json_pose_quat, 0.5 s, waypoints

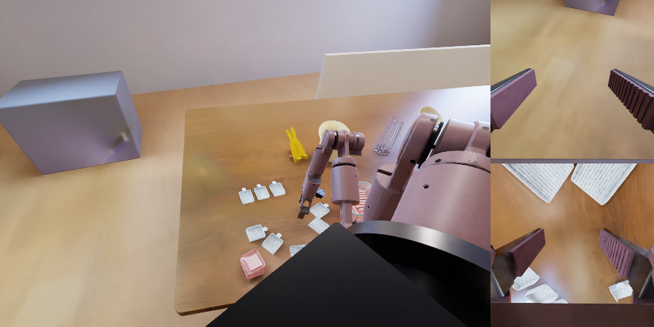R 364 -534 39, 6 5 -100, -63 77 0, 66. L 584 433 33, 75 -1 -67, -2 -100 -1, 81. Base. Head -37 41. Camera 48 -37 753, 60 -45 -66, -60 -80 0
{"right": {"position": [0.364, -0.534, 0.039], "rotation": [0.038, -0.336, 0.941, 0.011], "gripper": 0.066}, "left": {"position": [0.584, 0.433, 0.033], "rotation": [0.001, -0.912, 0.010, -0.409], "gripper": 0.081}, "base": [0.000, 0.000, 0.000], "head": [-0.648, 0.720]}

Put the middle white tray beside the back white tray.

{"right": {"position": [0.287, -0.550, 0.041], "rotation": [0.000, -0.057, 0.998, -0.001], "gripper": 0.067}, "head": [-0.646, 0.720]}
